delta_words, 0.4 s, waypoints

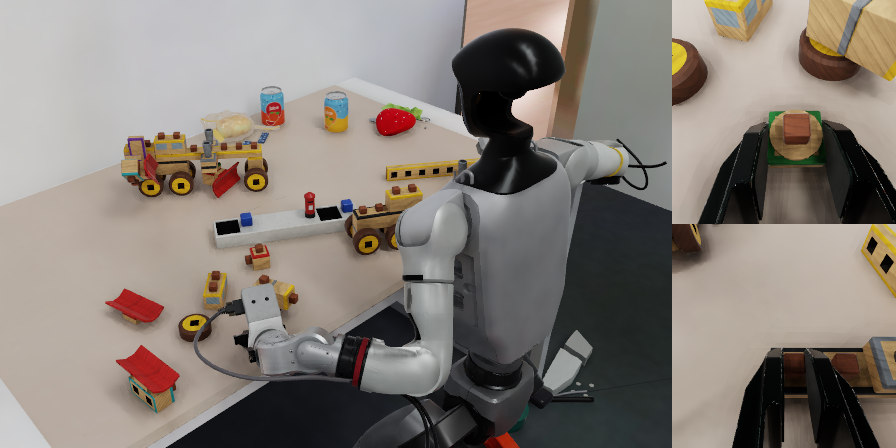R 264 723 1257, -87 50 3, 4 -1 100, 13. L -129 743 836, -29 50 81, 94 0 33, 31. Camera 754, 0 54 84, 100 1 0

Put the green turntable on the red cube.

R left 1 down 3 near 2 tipaway 0 close 13 L close 14
